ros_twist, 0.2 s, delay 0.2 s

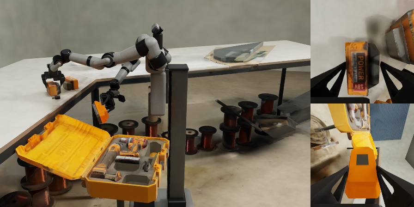R 357 96 983, 17 92 -35, 18 32 93, 70. L 694 -34 1092, 18 -36 -92, -91 -41 -2, 89. Base. Camera 83 2059 1728, -2 -94 -34, -100 2 0

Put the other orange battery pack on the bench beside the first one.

right_twist: {linear: {x: 0.000, y: 0.000, z: 0.000}, angular: {x: 0.00, y: 0.00, z: 0.00}}
right_gripper: {position: 0.030}
left_twist: {linear: {x: -0.005, y: -0.025, z: 0.004}, angular: {x: 0.03, y: -0.02, z: -0.06}}
left_gripper: {position: 0.090}
cmd_vel: {linear: {x: 0.000, y: 0.000}, angular: {z: 0.00}}
